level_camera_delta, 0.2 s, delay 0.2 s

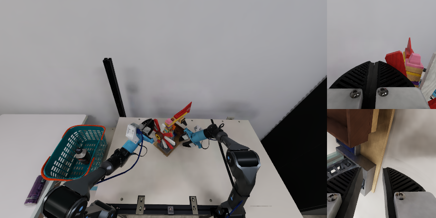R 152 800 475, -62 77 16, 67 62 -41, 29. L -49 575 465, 55 -12 83, 82 -13 -56, 0. Camera 853, 2 71 70, 100 -3 0

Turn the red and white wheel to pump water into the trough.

R500500500500500500501 L541469460500515491500
